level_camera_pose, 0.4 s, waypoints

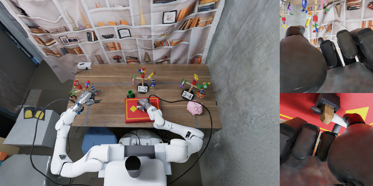R -44 1299 556, -29 96 -1, 1 0 -100, 13, tips -34 -153 231, -33 -173 230, -9 -140 134, 11 -142 126, 27 -153 114. L -335 1087 557, 77 58 26, -2 -39 92, 39, tips -42 145 229, -42 194 229, -13 148 138, 9 151 137, 24 157 120. Camera 1416, -2 88 47, 100 2 0
R489825389471596499501500400013t500500500i500500500m500500500r500500500l500500500 L416772389577558526498461592039t500500500i500500500m500500500r500500500l500500500

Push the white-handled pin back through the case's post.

R489825389470596499501500400028t497505502i498495502 L416772389577558526498461592038
